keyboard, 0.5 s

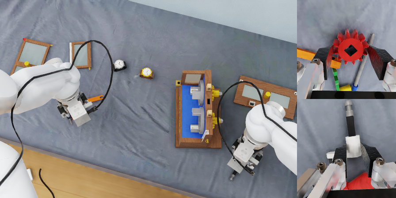R 293 1401 255, -2 98 -17, -77 9 63, 20. L -234 1395 420, 0 100 0, -85 0 -52, 48. Camera 1417, 0 95 32, 100 0 0

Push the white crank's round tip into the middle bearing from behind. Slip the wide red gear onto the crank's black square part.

R> r6 x20 L> r6 x44
